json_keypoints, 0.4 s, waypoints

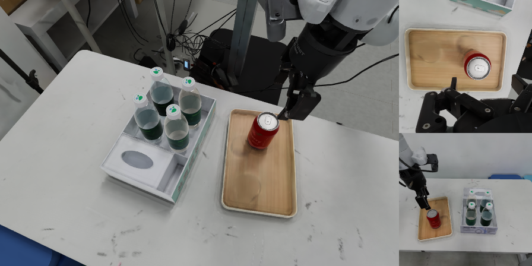R 368 63 210, 8 -10 -99, -78 -63 0, 84. Camera 685 126 595, -34 -31 -89, -68 74 0
{"arm": {"points": [357.6, 75.5, 328.6, 408.2, 95.8, 209.7, 327.2, 30.0, 209.7]}}

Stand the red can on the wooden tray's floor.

{"done": true}
